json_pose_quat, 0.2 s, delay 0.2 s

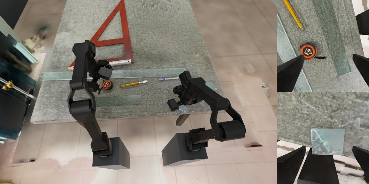R 214 -212 41, 0 0 -100, 27 -96 0, 85. L 334 232 160, -5 -12 -99, -94 33 1, 86. Camera -116 44 848, 48 -1 -88, -6 -100 -2
{"right": {"position": [0.214, -0.212, 0.041], "rotation": [0.000, -0.991, -0.137, 0.000], "gripper": 0.085}, "left": {"position": [0.334, 0.232, 0.160], "rotation": [0.056, 0.577, -0.814, 0.036], "gripper": 0.086}}

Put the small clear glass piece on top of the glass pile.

{"right": {"position": [0.214, -0.212, 0.034], "rotation": [0.004, -0.990, -0.139, 0.001]}, "left": {"rotation": [0.055, 0.577, -0.814, 0.036]}}
